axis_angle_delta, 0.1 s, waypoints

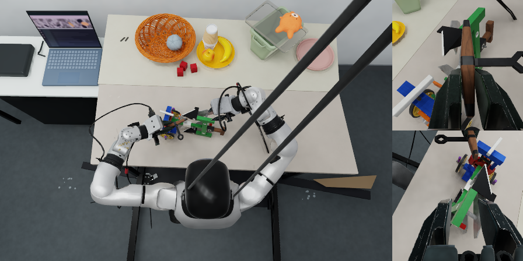R 282 -20 246, -8 69 -72, 94 29 17, 27. L 262 127 190, 38 -83 -40, -92 -37 -12, 12. Camera -37 39 1046, 31 0 -95, 1 -100 1

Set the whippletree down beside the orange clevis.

right position: 0.0 0.0 0.0; rotation: 0.95 0.20 0.22 0.5; gripper: 2.7
left position: 0.3 8.4 2.9; rotation: -0.79 -0.32 0.52 10.0; gripper: 0.0
